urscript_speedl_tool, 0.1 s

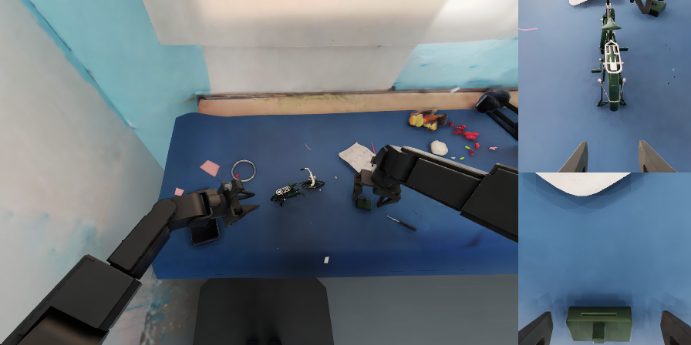R 336 606 252, -9 95 -29, 96 0 -29, 73. L -15 555 227, 84 45 32, 35 0 -94, 35. Base. Camera 624, 0 87 50, 100 0 0

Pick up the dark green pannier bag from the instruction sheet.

speedl(in_tool([0.000, 0.000, 0.000, 0.00, 0.00, 0.00]), a=5) # right
rq_move(83) # right
speedl(in_tool([0.000, 0.000, 0.000, 0.00, 0.00, 0.00]), a=5) # left
rq_move(167) # left
set_base([0.000, 0.000, 0.00])
